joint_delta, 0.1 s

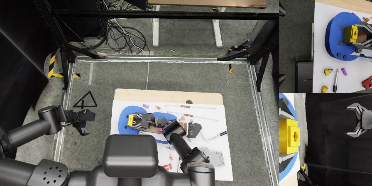R joints -13 -15 41 -50 -8 -29 50, 345 20 112, 11 95 -29, 99 -12 0, 68. L joints -64 77 -105 -117 22 20 -36, 300 260 191, 0 -42 -91, -100 0 0, 107. Camera 59 -16 1364, 36 -1 -93, 3 -100 2

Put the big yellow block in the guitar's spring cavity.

R499502501505502499500459
